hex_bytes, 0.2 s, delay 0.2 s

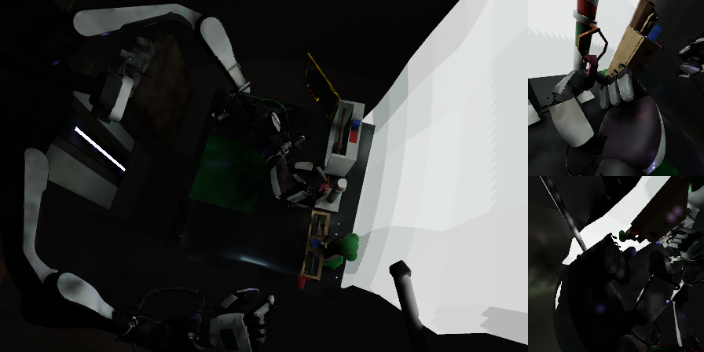R -7 978 -21, 55 35 75, -72 65 23, 26, tips 19 98 73, 20 47 77, 16 74 8, 35 72 0, 51 73 -14. L 152 1074 251, 93 29 -22, -23 0 -97, 22, tips 33 -93 68, 30 -43 69, 21 -72 11, 36 -69 -3, 50 -67 -14. Camera 1162, 0 97 26, 100 0 0

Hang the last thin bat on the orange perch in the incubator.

800800800800800800A8680080080080080080080080080080080080080080080082C8077847F880D7F7FFF800800800800800800800800800800800800800800800
